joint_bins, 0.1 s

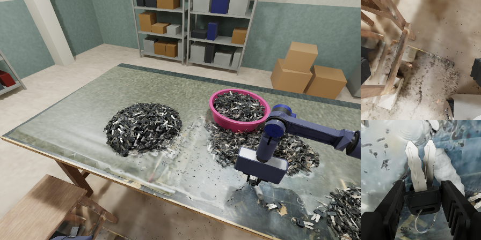R joints 9 64 2 -80 75 87 82, 556 -284 56, 1 -8 -100, -46 -89 7, 28. L joints 73 89 -78 -81 9 46 -17, 443 435 -234, 51 1 -86, 2 -100 0, 82. Base. Camera 217 0 670, 75 -1 -66, 0 -100 1

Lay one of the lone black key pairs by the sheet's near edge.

124 139 131 128 126 130 137 49 128 128 128 128 128 128 128 255 128 128 128
